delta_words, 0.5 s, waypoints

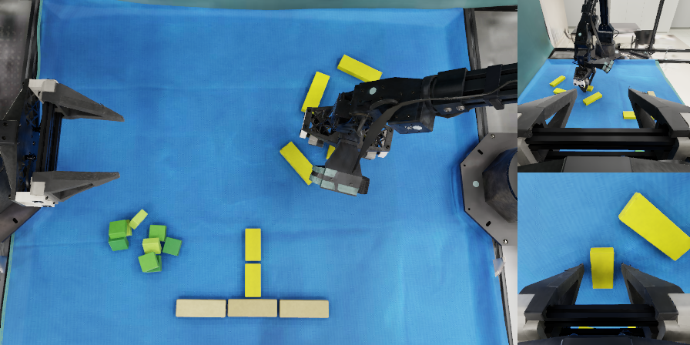R 163 787 242, 0 100 0, -97 0 24, 48. L -173 523 159, 99 10 0, 0 -1 -100, 68. Camera 801, 2 97 23, 100 -2 0

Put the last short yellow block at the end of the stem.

R down 1 tipaway 0 close 34 L tipaway 0 open 1
